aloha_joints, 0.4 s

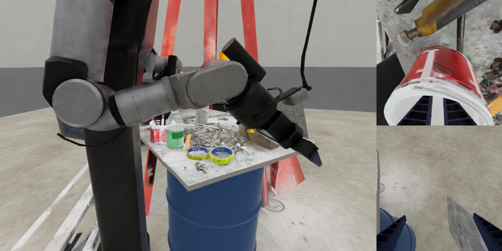R joints 1 -10 0 -119 -12 57 -94, 441 -232 104, 79 10 -60, 14 -99 2, 103. L joints -2 55 -49 -142 34 86 -82, 82 159 34, -11 -11 -99, 96 25 -14, 17. Camera 129 -661 314, 8 95 -29, 100 -8 0
[-0.037, 0.959, -0.858, -2.480, 0.601, 1.495, -1.431, 0.17, 0.012, -0.167, 0.007, -2.079, -0.216, 1.000, -1.646, 1.00]

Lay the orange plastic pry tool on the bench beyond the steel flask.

[-0.064, 1.015, -0.771, -2.535, 0.760, 1.521, -1.436, 0.17, 0.012, -0.167, 0.007, -2.079, -0.216, 1.000, -1.646, 1.00]
